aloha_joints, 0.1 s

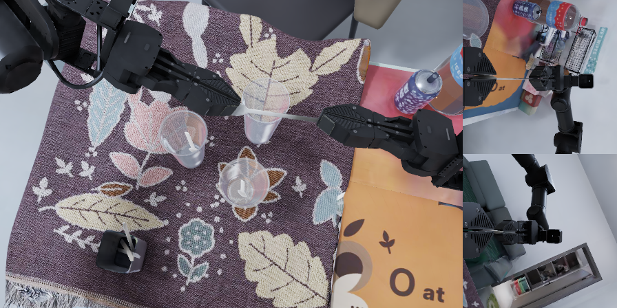R joints -69 -73 87 -106 -99 -3 58, 431 -94 332, 2 99 11, 92 2 -40, 2. L joints 50 131 39 -100 105 8 -57, 430 50 327, -14 -92 -37, -92 -2 40, 5. Camera 206 3 923, 24 5 -97, 19 -98 0
[0.874, 2.281, 0.677, -1.743, 1.833, 0.139, -0.989, 0.05, -1.202, -1.281, 1.512, -1.847, -1.725, -0.045, 1.021, 0.01]

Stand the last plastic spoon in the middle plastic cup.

[0.875, 2.281, 0.677, -1.743, 1.832, 0.139, -0.989, 0.00, -1.204, -1.282, 1.512, -1.848, -1.725, -0.040, 1.018, 0.00]
